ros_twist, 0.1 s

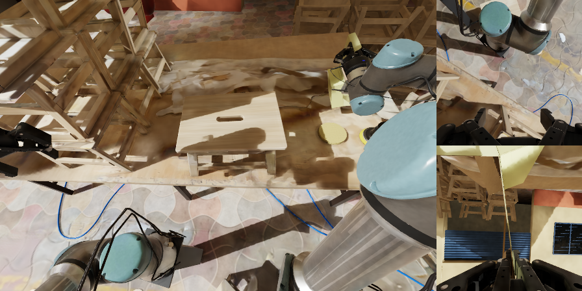R 830 -308 338, 100 0 2, 0 100 -6, 6. L 149 504 419, 3 3 -100, -64 77 0, 88. Camera 71 4 750, 50 20 -84, 22 -97 -10

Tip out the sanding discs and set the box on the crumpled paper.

right_twist: {linear: {x: 0.171, y: -0.133, z: -0.005}, angular: {x: -0.04, y: 0.03, z: -0.08}}
right_gripper: {position: 0.007}
left_twist: {linear: {x: 0.000, y: 0.000, z: 0.000}, angular: {x: 0.00, y: 0.00, z: 0.00}}
left_gripper: {position: 0.088}
